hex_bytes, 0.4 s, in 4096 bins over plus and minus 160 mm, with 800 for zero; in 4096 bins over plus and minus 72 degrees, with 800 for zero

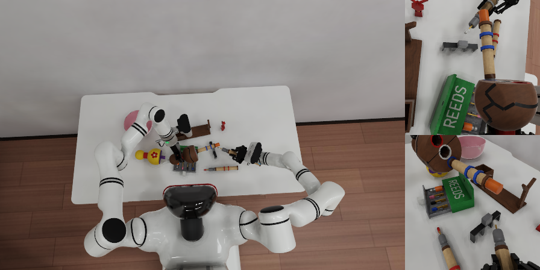R 154 1229 289, -63 71 30, 38 -5 92, 21. L -100 1144 249, 23 93 -29, 20 -34 -92, 30. Camera 1300, 0 95 30, 100 0 0

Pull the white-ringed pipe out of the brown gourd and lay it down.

72689E8F27F280C857FFF800800800800800800FFF
